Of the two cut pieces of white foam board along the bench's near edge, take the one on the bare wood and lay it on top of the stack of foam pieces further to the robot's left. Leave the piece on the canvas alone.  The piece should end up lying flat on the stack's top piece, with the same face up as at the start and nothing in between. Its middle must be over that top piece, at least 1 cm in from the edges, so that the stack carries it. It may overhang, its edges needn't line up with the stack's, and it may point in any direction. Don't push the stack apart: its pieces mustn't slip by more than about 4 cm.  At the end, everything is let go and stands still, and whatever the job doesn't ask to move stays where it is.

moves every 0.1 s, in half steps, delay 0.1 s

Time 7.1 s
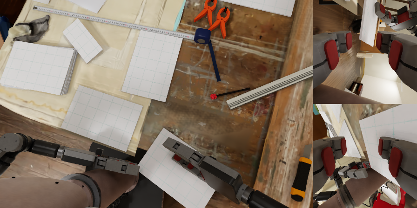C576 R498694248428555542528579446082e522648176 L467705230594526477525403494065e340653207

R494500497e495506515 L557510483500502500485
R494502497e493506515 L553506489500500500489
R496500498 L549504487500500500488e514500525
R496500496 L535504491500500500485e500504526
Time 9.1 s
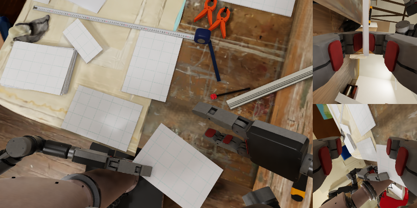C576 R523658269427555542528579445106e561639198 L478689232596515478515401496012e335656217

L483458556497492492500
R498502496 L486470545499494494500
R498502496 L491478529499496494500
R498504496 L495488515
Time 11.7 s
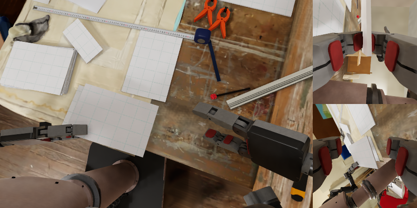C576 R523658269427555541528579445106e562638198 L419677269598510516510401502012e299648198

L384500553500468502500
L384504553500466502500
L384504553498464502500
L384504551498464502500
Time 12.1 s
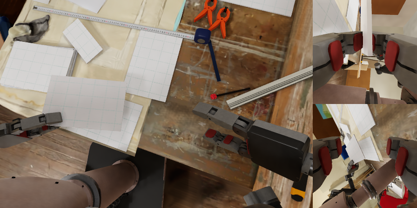C576 R523658269427555541528579445106e562638198 L394677280591511539510401504012e298641186

L384504551498464502500
L384502553498464500500e537486462
L386502553500466500500e541492470
L388502553500466502500
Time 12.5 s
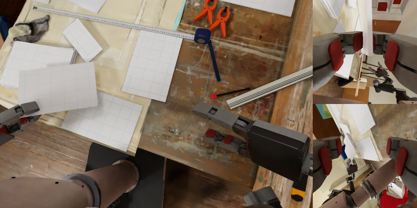C576 R523658269427555541528579445106e562638198 L370677291578512561509401507012e302636178

L400506544498468502500
L411508537498472502500
L428514529498478502500
L442520524496482502500
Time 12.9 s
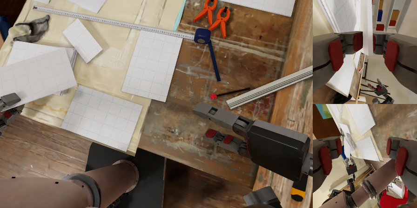C576 R523658269427555541528579445106e562638198 L352678299565514575509401510012e307635175

L463532514494490505500
L482542506493496507500
L492548503491498507500e511510507
L498550500491500507500e513512509
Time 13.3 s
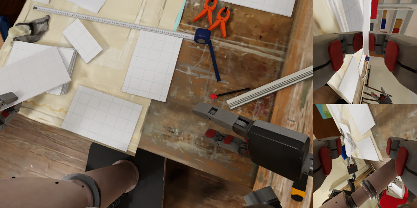C576 R523658269427555541528579445106e562638198 L346687301559521578512402517012e308636175

L500540502492500505500
L500534502494500505500
L500522500
L500514500
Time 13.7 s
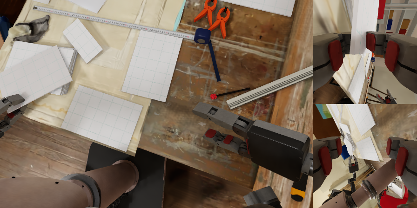C576 R523658269427555541528579445106e562638198 L346694301559526577516403521012e309637177

L500506500
hold
hold
hold
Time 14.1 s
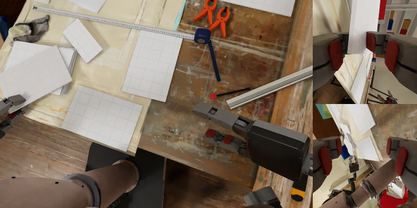C576 R523658269427555541528579445106e562638198 L345695301558526577516403521012e309638177

L500504500
L500504500
L500508500500500500520
L500510500500500500520
L502508498500500500516
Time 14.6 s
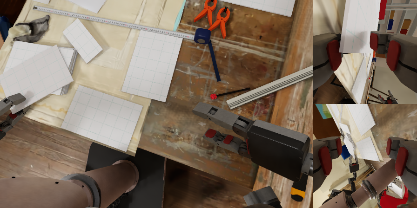C576 R523658269427555541528579445106e562638198 L345697301558526577516403521033e309638177

L502508496500500500508
L500506480
L501502466
L501502448
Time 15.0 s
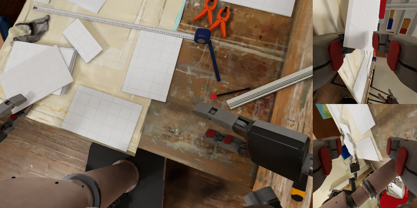C576 R523658269427555541528579445106e562638198 L346697297559526577516403520042e311637176

L502502438
L502498434
L500494434
L501472444496502502525
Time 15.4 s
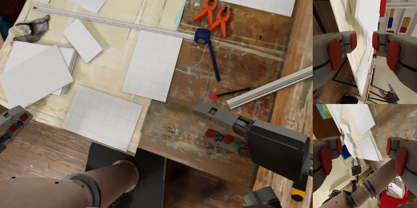C576 R523658269427555541528579445106e562638198 L347697284559525577516403520041e314631169

L500452454494504505524
L501432466493506507538e514444458
L500422476489508509530e508440461
L500436484491508509522
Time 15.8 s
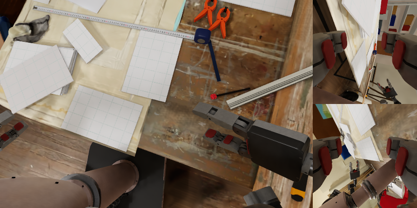C576 R523658269427555541528579445106e562638198 L347683276561532572520405525096e316622162

L501456490495506507511
L499480494
L500496498
hold
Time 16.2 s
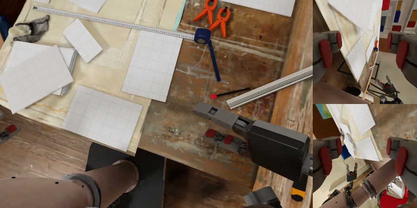C576 R523658269427555541528579445106e562638198 L347677275562536570523407527106e315616159

hold
hold
hold
hold
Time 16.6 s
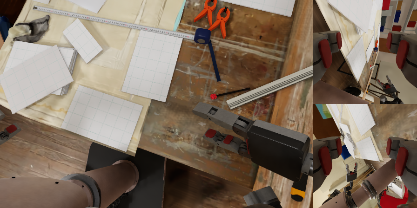C576 R523658269427555541528579445106e562638198 L347677275562536570524407527106e315616159

hold
hold
hold
hold
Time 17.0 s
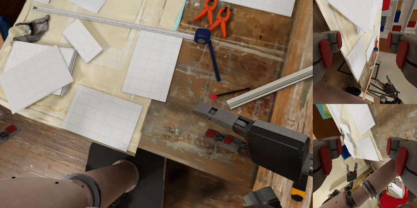C576 R523658269427555541528579445106e562638198 L347677275562536570524407527106e315616159

hold
hold
hold
hold
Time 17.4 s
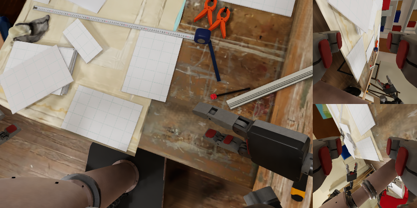C576 R523658269427555541528579445106e562638198 L347677275562536570524407527106e315616159

done
